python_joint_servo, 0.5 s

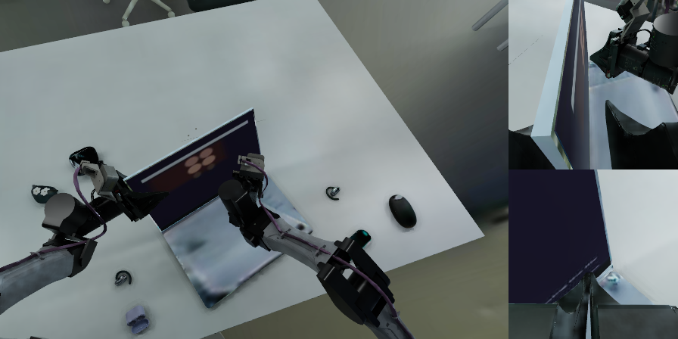R joints 50 144 106 17 56 19, 497 -10 69, 97 -13 -21, -13 -99 -2, 0. L joints -10 92 35 60 44 -15, 378 208 188, 59 -81 4, -79 -57 21, 31. Camera 64 -19 895, 47 0 -88, 4 -100 1
right.servo_j([0.877, 2.520, 1.846, 0.292, 0.974, 0.339])
right.gripper.move(0.000)
left.servo_j([-0.171, 1.604, 0.610, 1.054, 0.769, -0.255])
left.gripper.move(0.031)

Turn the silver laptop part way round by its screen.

right.servo_j([0.867, 2.534, 1.870, 0.262, 0.964, 0.343])
left.servo_j([-0.185, 1.645, 0.631, 1.066, 0.724, -0.255])
left.gripper.move(0.000)
